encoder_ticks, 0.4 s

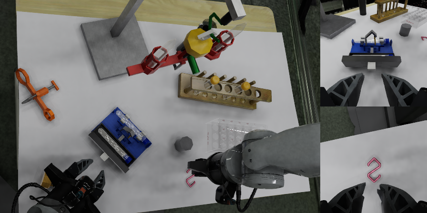R joints 4 -42 -72 -119 -34 8 30, 199 -256 55, 0 0 -100, 20 98 0, 23. L joints 103 -42 -32 -107 -18 3 11, 219 11 61, 53 -63 -56, -76 -65 0, 27. Camera 149 203 924, 22 -38 -90, -10 -93 37
2097,1573,1233,692,1665,2139,2394,23,3225,1566,1680,827,1838,2082,2173,27

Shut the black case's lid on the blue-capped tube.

2097,1573,1233,692,1665,2139,2394,24,3224,1556,1680,839,1840,2082,2180,27
